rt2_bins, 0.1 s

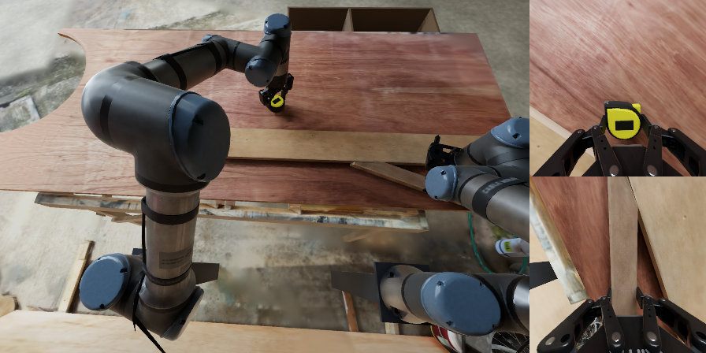R 339 -505 25, -1 0 -100, 94 -35 -1, 51. L 658 23 32, 0 -1 -100, 63 -78 0, 69. Camera 50 14 765, 37 5 -93, 5 -100 -3

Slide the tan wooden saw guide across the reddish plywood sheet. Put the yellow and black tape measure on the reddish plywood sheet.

0 129 128 128 128 128 128 224 128 128 128 128 128 128 173
